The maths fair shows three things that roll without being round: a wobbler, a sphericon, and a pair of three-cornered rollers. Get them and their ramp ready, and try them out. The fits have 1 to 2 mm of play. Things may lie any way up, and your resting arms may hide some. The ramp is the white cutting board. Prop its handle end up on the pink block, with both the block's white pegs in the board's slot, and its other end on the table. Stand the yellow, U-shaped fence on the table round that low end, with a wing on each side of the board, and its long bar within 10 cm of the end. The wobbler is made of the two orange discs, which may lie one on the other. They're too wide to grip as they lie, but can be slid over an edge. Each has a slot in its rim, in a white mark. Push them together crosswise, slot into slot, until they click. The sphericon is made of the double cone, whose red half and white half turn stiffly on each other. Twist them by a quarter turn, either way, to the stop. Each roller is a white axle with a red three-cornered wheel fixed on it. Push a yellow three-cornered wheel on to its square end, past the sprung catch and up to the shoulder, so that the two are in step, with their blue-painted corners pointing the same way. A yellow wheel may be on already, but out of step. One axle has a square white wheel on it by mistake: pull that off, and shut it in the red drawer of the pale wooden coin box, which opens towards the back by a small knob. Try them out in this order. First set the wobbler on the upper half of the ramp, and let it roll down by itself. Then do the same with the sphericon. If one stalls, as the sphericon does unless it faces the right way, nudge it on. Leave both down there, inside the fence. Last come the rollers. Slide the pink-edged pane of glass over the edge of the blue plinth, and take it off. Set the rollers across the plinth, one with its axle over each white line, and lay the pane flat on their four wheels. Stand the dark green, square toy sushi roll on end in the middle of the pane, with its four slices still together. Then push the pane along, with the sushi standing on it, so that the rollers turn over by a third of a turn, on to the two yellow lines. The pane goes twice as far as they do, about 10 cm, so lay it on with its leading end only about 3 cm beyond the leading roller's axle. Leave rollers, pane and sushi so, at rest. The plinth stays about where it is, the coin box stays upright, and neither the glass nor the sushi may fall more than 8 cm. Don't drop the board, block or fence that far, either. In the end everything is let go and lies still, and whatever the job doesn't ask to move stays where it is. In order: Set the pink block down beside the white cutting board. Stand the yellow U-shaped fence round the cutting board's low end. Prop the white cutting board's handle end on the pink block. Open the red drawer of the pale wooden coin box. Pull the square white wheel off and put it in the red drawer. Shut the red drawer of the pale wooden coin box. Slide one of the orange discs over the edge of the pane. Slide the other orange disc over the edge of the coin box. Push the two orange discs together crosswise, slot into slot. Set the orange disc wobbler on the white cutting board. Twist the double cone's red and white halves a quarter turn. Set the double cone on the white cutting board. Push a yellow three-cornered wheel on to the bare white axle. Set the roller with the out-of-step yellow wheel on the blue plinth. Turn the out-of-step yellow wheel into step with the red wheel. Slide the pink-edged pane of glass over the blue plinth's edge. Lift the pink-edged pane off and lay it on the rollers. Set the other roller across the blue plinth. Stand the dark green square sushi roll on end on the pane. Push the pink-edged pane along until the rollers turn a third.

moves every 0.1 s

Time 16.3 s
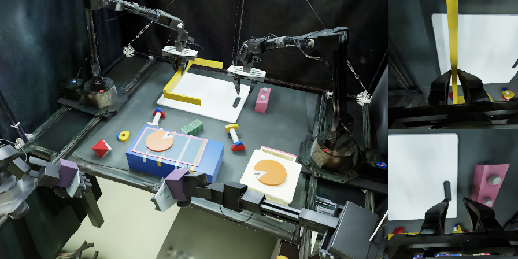C544 R554688504500600499592499462037 L485683533501600497595498468014

hold
hold
hold
R498504499
R496508497
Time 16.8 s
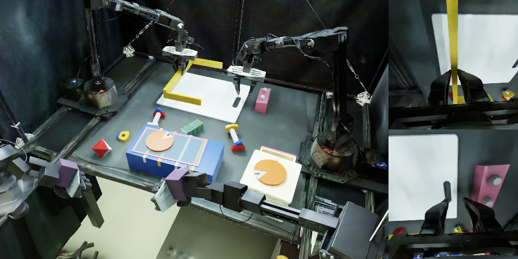C544 R554688504500600500592499461037 L485683533501600497595498468014

R495515496500501501500
R494519496
R495517496499500502500
R496514497
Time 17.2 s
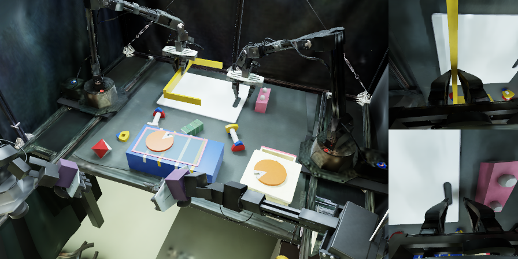C544 R553694504499600500592500460037 L485683533501600497595498468014

R498512498
R499511499
R499509499
R500509499
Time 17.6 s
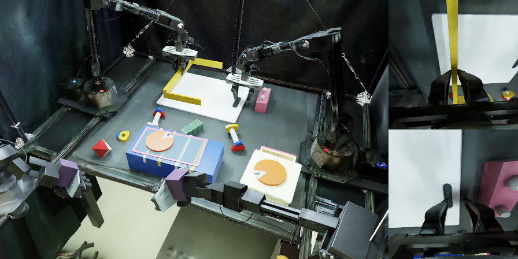C544 R553698503499600499591501459037 L485683533501600497595498468014

R500508499
R500508499
R499506499
R499505499
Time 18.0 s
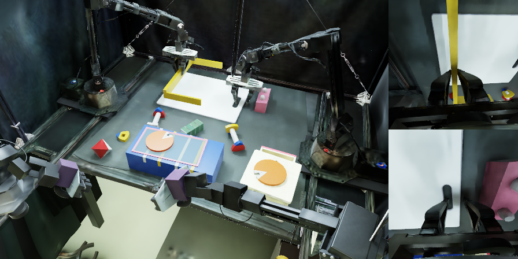C544 R553699503499600499591501459037 L485683533501600497595498468014

R499505499
R499505499
R499505499
R499505499
R499505499
R499505499
R499505499
R499505499
R499505499
R499505499
R499505499
R499505499
R499505499
R499505499500499500464
R499505499500499500464
R500503497500499500477
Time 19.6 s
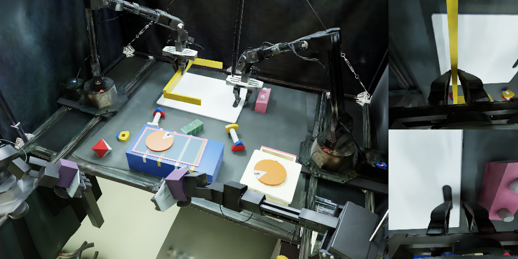C544 R553699503499600500592501460021 L485683533501600497595498468014

R500502497500499500480
R499503497500499500480
R499502498499499500480
R499502498
R500503497
R500503497
R500503497
R500503497
R500503497
R500503497
R500503497
R500503497
R500503497
R500503497
R500503497
R500503497
R500503497
R502497498499499498490
R504491499498499496490
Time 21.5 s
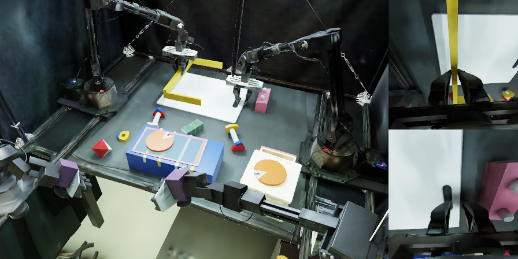C544 R553699503500600499592500460021 L485683533501600497595498468014

R509477501497498492490
R513463505497498489490
R515454507497497487490
R517449508498497487490
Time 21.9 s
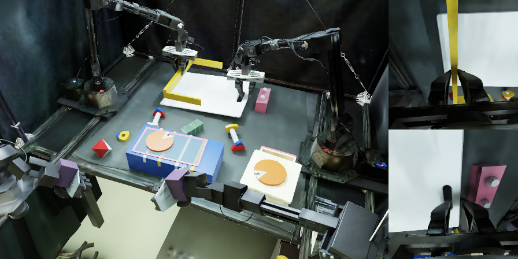C544 R557690504513599494592485463021 L485683533501600497595498468014

R521452508499497489490
R524456508499498491490
R530465504501498494490
R534473501502499498490
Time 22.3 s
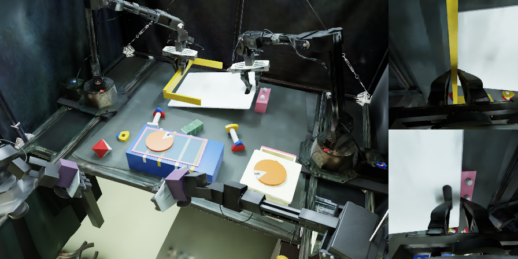C544 R564681504525596491591474467021 L485683533501600497595498468014

R525480500
R523485498
R520488497503500501490
R521489496
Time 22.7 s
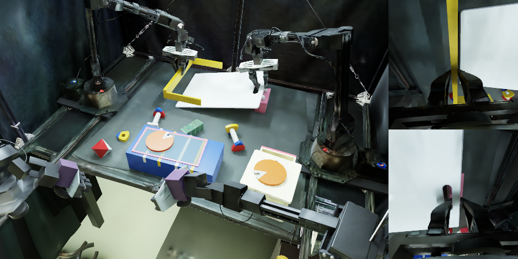C544 R572679502526596491590473467021 L485683533501600498595498468014

R518489498
R515490499
R512492500503501502490
R511493499503501502490
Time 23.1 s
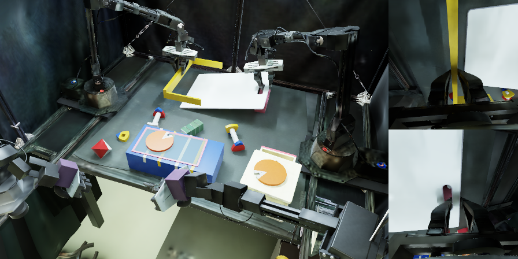C544 R577679501525596492591474467021 L485683533501600498595498468014

R511494500502500502490
R510493500
R508495501502500502490
R506496501503501503490
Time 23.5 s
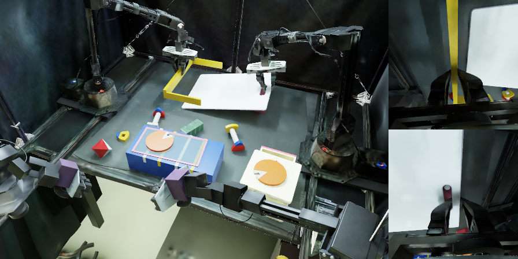C544 R579680500524597492591475467021 L485683533501600498595498468014

R504496501503501502490
R503493502
R503492503
R503491503
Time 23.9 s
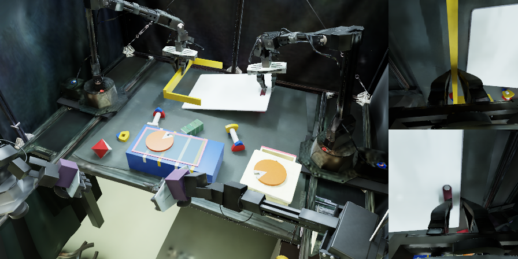C544 R579680500523597493591476466021 L485683533501600498595498468014

R503491503
R502493502
R502495502
R501498501
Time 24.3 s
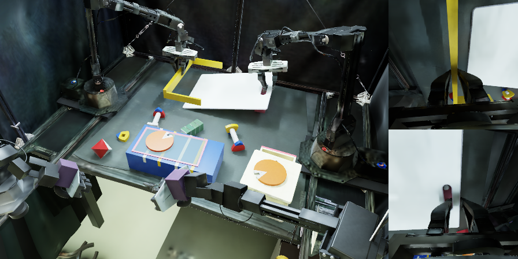C544 R580679500522597494591477466021 L485683533501600498595498468014

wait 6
R500502500
R500503501501499501490
R500507501
R500509501502499502490
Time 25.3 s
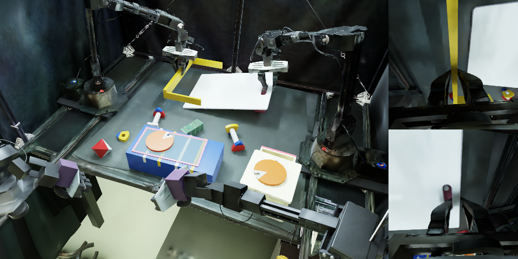C544 R580679501521598495591478466021 L485683533501600498595498468014

R499508500
R499508499501499502490
R499509499500500503490
R499509499
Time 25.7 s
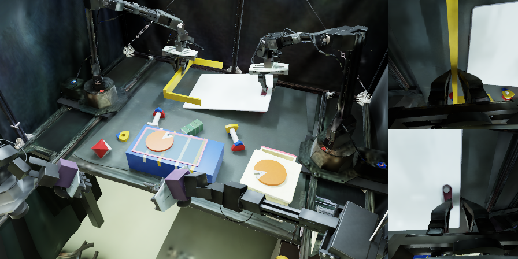C544 R580681501519598497592481466021 L485683533501600498595498468014

R499508499500500502490
R499508499500499502490
R499506499
R498504499
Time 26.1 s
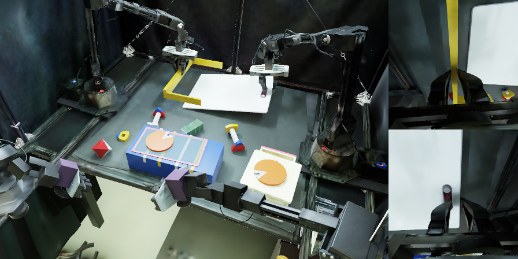C544 R580683501517598497592483466021 L485683533501600498595498468014

R498503498
R498502498
R498502498
R498503499
R498503498
R498502499
R498502499
R499501499
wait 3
R500501500500500500514 L499504500501499500490
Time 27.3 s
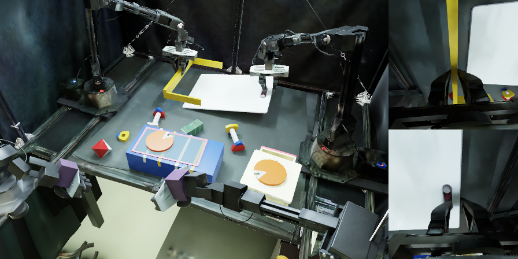C544 R580684501517599497592483465021 L485683533501600498595498468014

R500501500500500500514 L499508501
R498490500500500500512 L497517501500498501490
R497480500 L494524500500497502490
R496480501 L493522499500498502490
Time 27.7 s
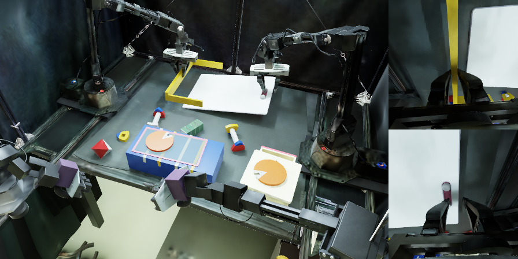C544 R580682500517598496592482466034 L486686534503600499595497469014

R495479503 L493521499
R495480503 L495519499
R495480503 L494519498499499503490
R495482503 L493518498499499503490
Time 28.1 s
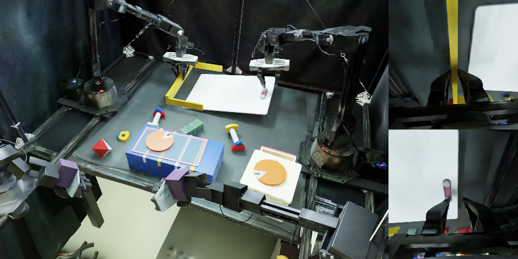C544 R579676500517598496592482466034 L486690534503600499595497470014

R496486503 L493514498499499503490
R497490503 L494513498
R497493503 L494515498
R497495503 L493516498
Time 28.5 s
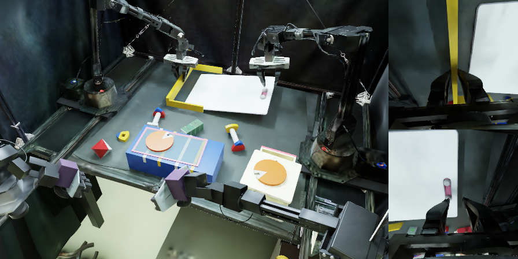C544 R579674500517598496592482466034 L486693534503600499595497470014

R498496503 L493514498
R498495503 L493513498
R497495504 L493512498
R498496502 L494510498
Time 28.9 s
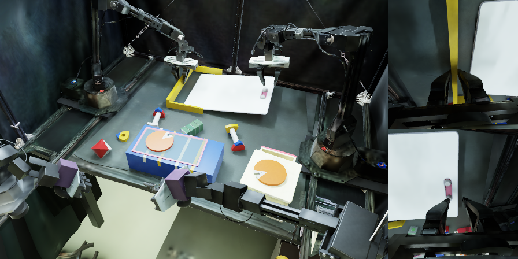C544 R578673501517599497592483466034 L486695534503600499595497470014

R499498501 L493509498
L493508498499499502531
L493507498499499502531
L493507498499500502525
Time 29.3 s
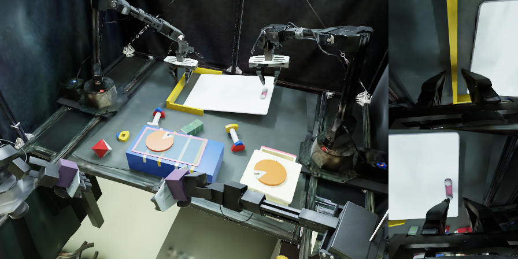C544 R578673501517599497592483466034 L486696534503600499595497470040

L492507498499500503506
L494506499
L496504499
L497502499
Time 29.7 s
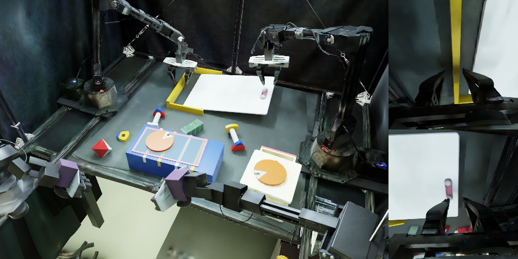C544 R578673501517599497592483466034 L485697533501600499595498470044

hold
hold
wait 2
R500500492499501500512 L500489501
R499501483497502500512 L500478500
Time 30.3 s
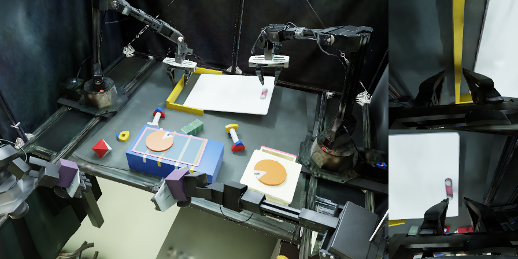C544 R578672500516599497592484465042 L484697533499600498595500470044

R497503462492503501508 L503468502
R497506445488504502500 L506462503501499497500
R497507433486505502500 L504469495501499497500
R497508429486506502500 L501476488501498497500
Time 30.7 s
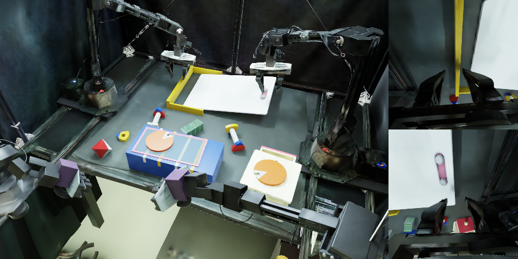C544 R576673483513598485591483462046 L483687532499600498596500472044

R497509427485506502500 L495478469501498497500
R497509426485506502500 L488479451501498498500
R497509426484506502500 L484481438501499498500
R497510426484506502500 L481486434501499499500
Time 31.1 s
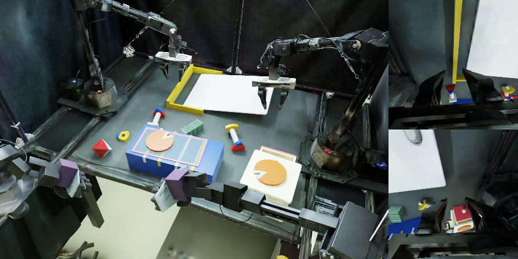C544 R574674462508596472589481459046 L480682519501600498597499476044

R498510426484506502500 L480491434501498499500
R498510426484506502500 L479494434501498499500
R498509429484505502500 L478499434501498500500
R498509431485505501500 L478503434501498500500
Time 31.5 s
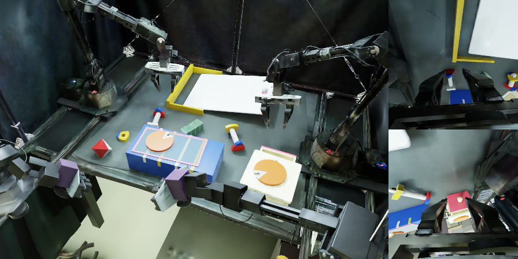C544 R573676438501590456588478457046 L472680495501600498598499482044

R500508446487505500500 L479509436501499500500
R501507459490504499500 L480512439501499499500
R503506477493503498500 L484512454
R504506487495501498500 L488512467501501500500
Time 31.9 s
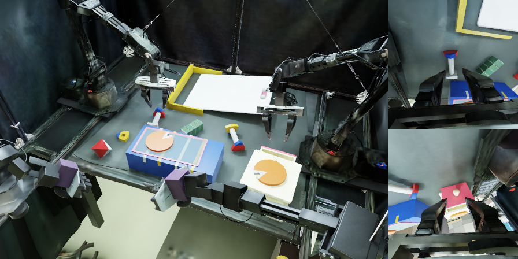C544 R571677424497585448587476456046 L465683473501600499599498485044

R504506493497501497500 L494508484
R505505494497501497500 L497505493
R505505494497501497500 L498503498
R505506495497501497500 L499502498
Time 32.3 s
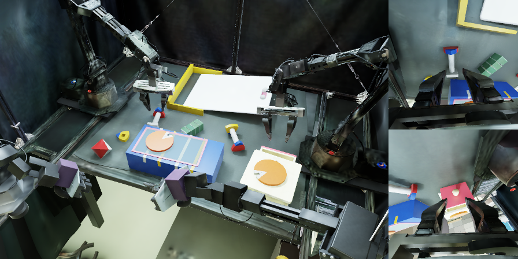C544 R572677423498585447586475456046 L464684470502600499599498486044

R504505496497501498500 L499502499
R502503498 L499502499
R501502499 L499501499
hold
